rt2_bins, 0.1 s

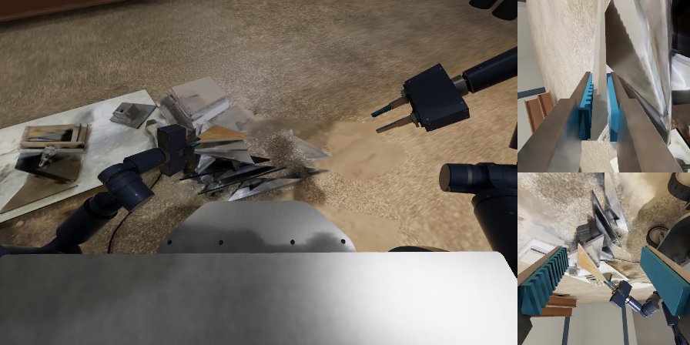R 521 -381 493, 5 64 -77, -100 9 0, 58. L 556 238 344, 74 -36 -56, -51 25 -83, 9. Base. Camera 153 -2 890, 44 -1 -90, -1 -100 1

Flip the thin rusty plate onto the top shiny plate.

0 128 128 128 128 128 128 97 127 129 125 127 125 127 255 128 128 128
